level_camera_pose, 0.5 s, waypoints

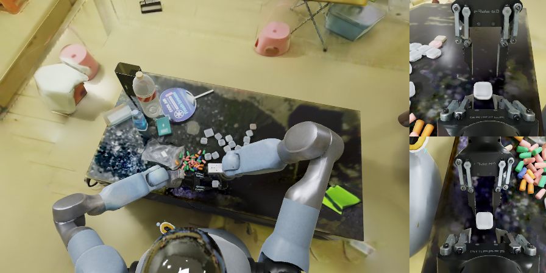R 59 1203 293, -15 99 -1, -1 0 100, 44. L 25 1236 296, 82 57 3, 3 1 -100, 35. Camera 1253, -1 91 41, 100 1 0
R515801323485599499499500600044 L506809324582557503503501400035

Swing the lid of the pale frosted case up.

R513801324486599499498500600044 L506811323582557502503500400033
